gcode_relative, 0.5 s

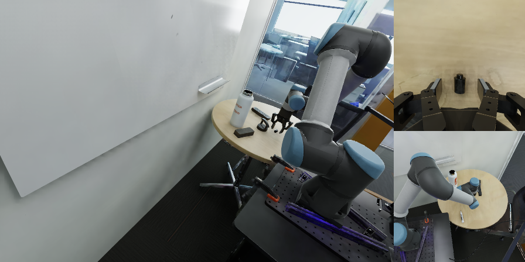R 561 311 27, 0 0 -100, -16 -99 0, 50. Camera -681 169 625, 71 42 -56, 61 -77 20

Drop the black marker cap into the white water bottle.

G91 G1 X0.2 Y-0.4 Z-0.4 A0.0 B-0.1 C-0.2 S10.2
